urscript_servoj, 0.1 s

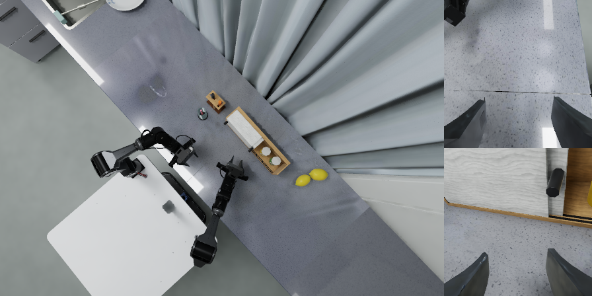R joints 28 104 -66 0 -5 14, 452 -61 70, 78 40 -48, 37 -92 -15, 43. L joints -11 85 -67 -47 67 85, 283 87 115, 10 -70 -71, -99 -12 -2, 55. Camera 358 -55 1299, 6 7 -100, 75 -66 0
servoj([0.4808, 1.8101, -1.1444, -0.0056, -0.0837, 0.2460]) # right
rq_move(151) # right
servoj([-0.1871, 1.4899, -1.1693, -0.8147, 1.1659, 1.4850]) # left
rq_move(120) # left

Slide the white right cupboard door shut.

servoj([0.5420, 1.8671, -1.3421, -0.3585, 0.2806, 0.6472]) # right
rq_move(170) # right
rq_move(119) # left
